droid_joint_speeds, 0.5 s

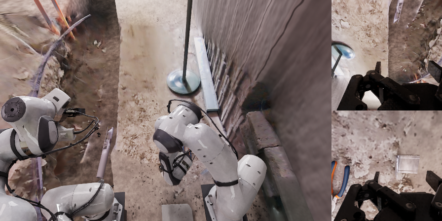R joints 47 54 -1 -144 -1 198 19, 244 -50 94, 0 0 -100, -43 90 0, 88. L joints 1 -64 11 -161 6 127 2, 347 364 679, 48 -1 -88, -2 100 -2, 88. Camera -132 -28 1419, 53 -2 -85, -8 -100 -3

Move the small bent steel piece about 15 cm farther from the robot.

[-0.02, 0.24, -0.01, 0.21, -0.03, 0.03, -0.02, 0.50, 0.00, 0.00, 0.00, 0.00, 0.00, 0.00, 0.00, 0.00]
